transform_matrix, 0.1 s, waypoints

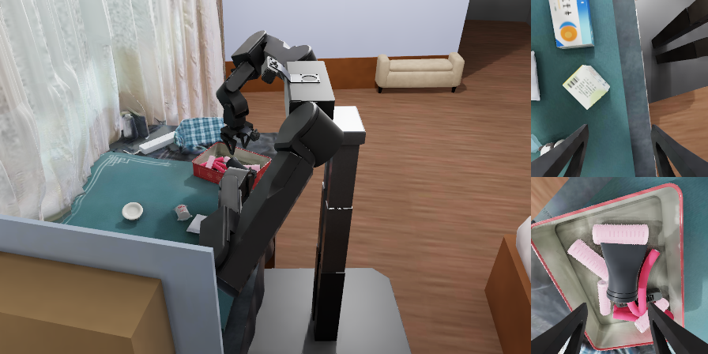R 316 -296 120, -1 -1 -100, 71 70 -2, 58. L 283 90 117, -8 -25 -96, -95 31 -1, 61. Base. Camera 233 1224 1035, -1 -83 -56, -100 1 0
right matrix: -0.702 0.712 -0.014 0.316 0.712 0.702 -0.010 -0.296 0.003 -0.017 -1.000 0.120; gripper: 0.058
left matrix: -0.304 -0.950 -0.076 0.283 -0.916 0.313 -0.252 0.090 0.263 -0.007 -0.965 0.117; gripper: 0.061
base: 0.000 0.000 0.000

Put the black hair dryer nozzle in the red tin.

right matrix: -0.703 0.711 -0.015 0.318 0.711 0.703 -0.011 -0.297 0.003 -0.018 -1.000 0.123
left matrix: -0.303 -0.950 -0.076 0.283 -0.916 0.313 -0.253 0.089 0.264 -0.007 -0.965 0.117; gripper: 0.062
base: 0.000 0.000 -0.001
